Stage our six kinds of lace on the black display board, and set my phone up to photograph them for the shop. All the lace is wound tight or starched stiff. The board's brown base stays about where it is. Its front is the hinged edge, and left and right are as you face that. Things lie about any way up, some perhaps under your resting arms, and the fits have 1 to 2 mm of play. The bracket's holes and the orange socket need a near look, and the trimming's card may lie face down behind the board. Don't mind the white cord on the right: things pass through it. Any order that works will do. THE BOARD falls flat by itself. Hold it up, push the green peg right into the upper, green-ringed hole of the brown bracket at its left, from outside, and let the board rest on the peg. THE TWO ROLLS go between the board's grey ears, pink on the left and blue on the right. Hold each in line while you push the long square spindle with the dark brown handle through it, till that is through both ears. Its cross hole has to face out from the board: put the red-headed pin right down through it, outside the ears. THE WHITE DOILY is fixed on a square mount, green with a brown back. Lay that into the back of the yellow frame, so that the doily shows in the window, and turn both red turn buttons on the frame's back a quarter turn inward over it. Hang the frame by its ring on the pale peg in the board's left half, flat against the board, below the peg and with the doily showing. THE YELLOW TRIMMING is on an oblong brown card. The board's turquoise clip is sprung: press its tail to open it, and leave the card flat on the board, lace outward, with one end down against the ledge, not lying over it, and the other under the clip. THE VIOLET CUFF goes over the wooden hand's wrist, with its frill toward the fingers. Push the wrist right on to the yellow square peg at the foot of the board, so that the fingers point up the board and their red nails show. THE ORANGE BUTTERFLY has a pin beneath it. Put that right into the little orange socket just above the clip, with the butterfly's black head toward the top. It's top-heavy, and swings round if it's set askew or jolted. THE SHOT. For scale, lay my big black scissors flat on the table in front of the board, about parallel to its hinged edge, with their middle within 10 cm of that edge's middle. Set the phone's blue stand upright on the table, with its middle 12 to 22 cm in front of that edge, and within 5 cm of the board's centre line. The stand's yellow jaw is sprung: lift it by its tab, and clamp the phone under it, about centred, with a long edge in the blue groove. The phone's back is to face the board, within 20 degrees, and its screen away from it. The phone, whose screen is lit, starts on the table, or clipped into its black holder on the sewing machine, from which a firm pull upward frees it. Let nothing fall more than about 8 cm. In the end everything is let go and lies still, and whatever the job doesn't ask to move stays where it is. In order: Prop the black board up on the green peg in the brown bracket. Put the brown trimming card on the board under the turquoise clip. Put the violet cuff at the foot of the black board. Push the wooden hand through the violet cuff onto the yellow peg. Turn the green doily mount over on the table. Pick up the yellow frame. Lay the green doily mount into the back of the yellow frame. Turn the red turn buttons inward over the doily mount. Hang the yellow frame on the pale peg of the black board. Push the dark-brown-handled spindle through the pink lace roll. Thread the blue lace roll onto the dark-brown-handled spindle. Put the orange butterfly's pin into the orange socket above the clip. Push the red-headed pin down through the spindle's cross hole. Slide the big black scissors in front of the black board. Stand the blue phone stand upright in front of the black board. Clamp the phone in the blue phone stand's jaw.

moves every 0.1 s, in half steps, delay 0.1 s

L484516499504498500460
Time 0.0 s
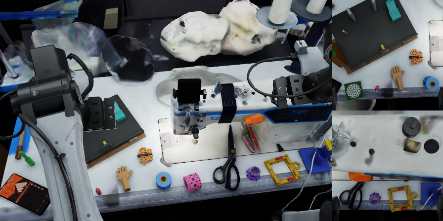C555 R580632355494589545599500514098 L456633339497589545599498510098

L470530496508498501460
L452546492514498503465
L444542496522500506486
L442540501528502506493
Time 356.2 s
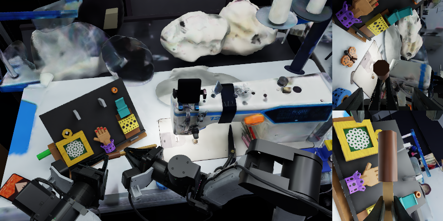C555 R473669338416507554515408536009 L462662325529540587516409537047

L498504500
hold
hold
hold
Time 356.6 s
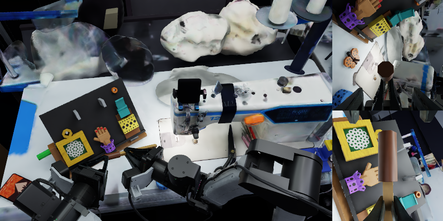C555 R473669338416507554515408536009 L462662325527541587517409538047

hold
L503504508
L505506514
L504510520
L500508524
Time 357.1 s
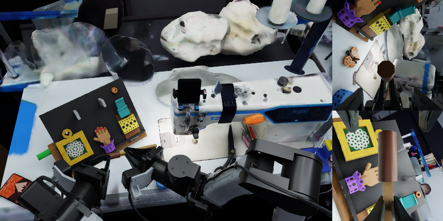C555 R473669338416507554515408536009 L464663326529541586518409537047

L496508526
L494506526504494502500
L492506525504494502500
L492504523504494502500
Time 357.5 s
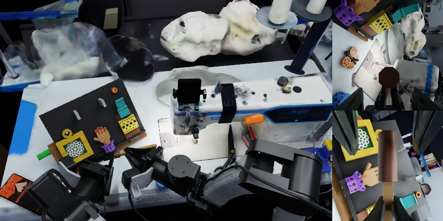C555 R473669338416507554515408536009 L465666329530541586517409538047

L492500521504494502500
L492500519502494502500
L492500519502494502500
L492500519
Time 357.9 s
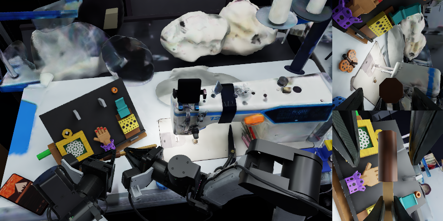C555 R473669338416507554515408536009 L466667332530541586517409537047

L491500515
L491500509
L492500505
L494500504
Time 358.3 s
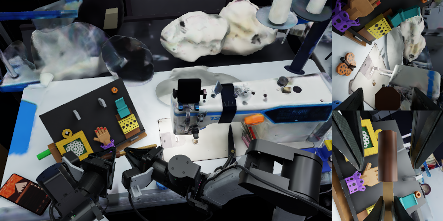C555 R473669338416507554515408536009 L465667333528541587517409537047

L496500504
L496500504
L496500504
hold
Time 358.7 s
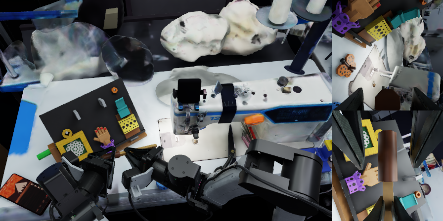C555 R473669338416507554515408536009 L465667334528541587517409537047

hold
hold
hold
hold
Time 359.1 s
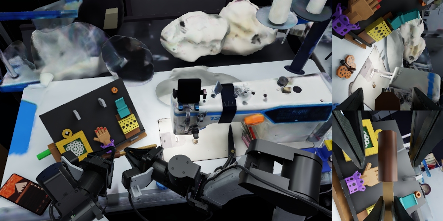C555 R473669338416507554515408536009 L465667334527541587517409537047

L500500500500500500460
L500500500500500500460
L500500498500500500479
L500500498500500500491
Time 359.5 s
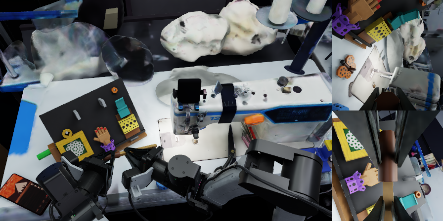C555 R473669338416507554515408536009 L465667334527541587517409537016

L500500500500500500491
L502500500500502500491
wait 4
R500500500500500500532
R500500500500500500532
R500500500500500500524
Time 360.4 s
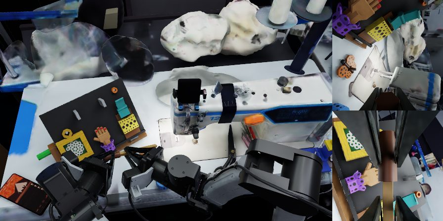C555 R473669338416507554515408536027 L465667334527541587517409537016

hold
hold
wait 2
R511500493
R523498486
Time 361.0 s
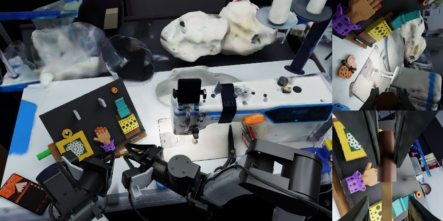C555 R473669338416507554515408537039 L465667334528541587517409537017

R547496470
R561486461
R549484470
R525486490
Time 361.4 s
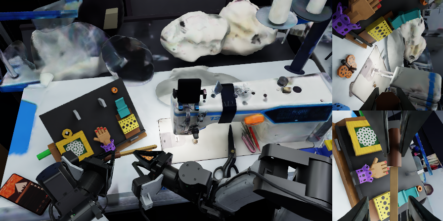C555 R480670332415509552513408537039 L465667334528541587517409537017

R506492504
R508502505496506496537
R512506505493506491537
R522510504485506483519
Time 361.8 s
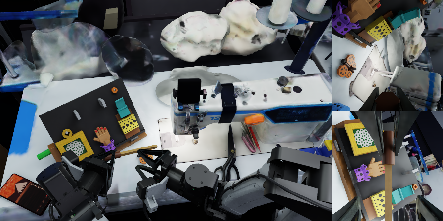C555 R482668331415508552514408537056 L465667334528541587517409537017

R528518502478508474500
R534532503472508468500
R536544505469510461500
R536550507465510457500
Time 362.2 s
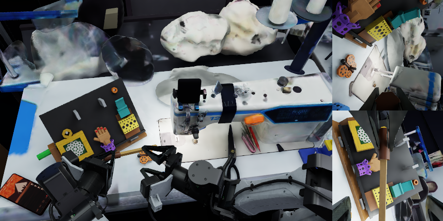C555 R486666330417517552508410542076 L465667334528541587517409537017

R536550505465510457500
R542548503463512455500
R546550500462510453500
R550548498460510451500
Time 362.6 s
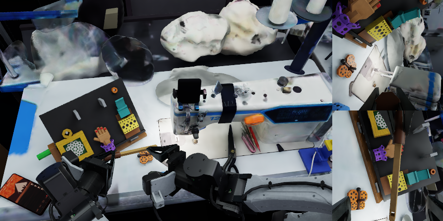C555 R490669330423538551495416554076 L465667334528541587517409537017

R554546496460510451500
R557546490458510451500
R559546487458508451500
R561544485458508451500
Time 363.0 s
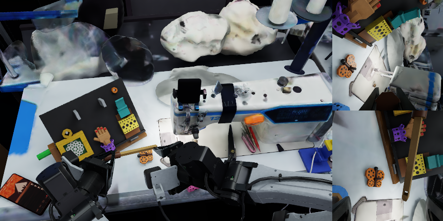C555 R496672330436560547481428567076 L465667334528541587517409537017

R561542485458508451500
R562546481456508450500
R562548479454508450500
R564544477454508450500
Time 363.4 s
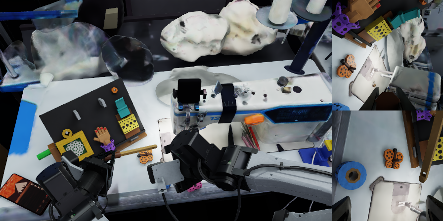C555 R503675330451578538472444578076 L465667334528541587517409537017

R564540477456508450500
R566536475456508450500
R568534473456508450500
R568534473456508450500
